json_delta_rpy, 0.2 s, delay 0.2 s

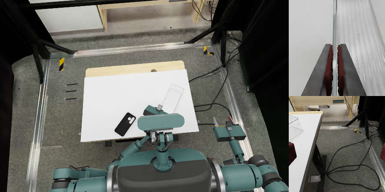R 315 -420 171, 92 0 -39, -1 -100 -3, 86. L 459 -68 68, 65 -39 -65, -51 -86 -1, 3. Camera 32 56 1288, 39 -1 -92, -8 -100 -2

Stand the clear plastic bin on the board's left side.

{"left": {"position": {"x": 0.0, "y": 1.4, "z": 10.8}, "grip": 0.00}}
